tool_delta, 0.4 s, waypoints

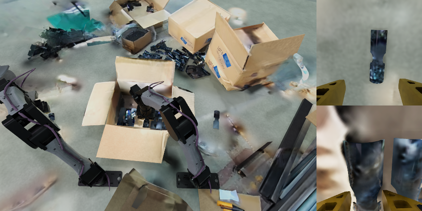R -54 851 414, 1 100 0, 99 -1 -12, 34. L -603 760 391, -14 98 11, 90 8 42, 59. Camera 869, 1 86 51, 100 -1 0

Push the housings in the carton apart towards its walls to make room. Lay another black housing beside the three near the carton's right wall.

R500500491502500500513 L486510563493485505499
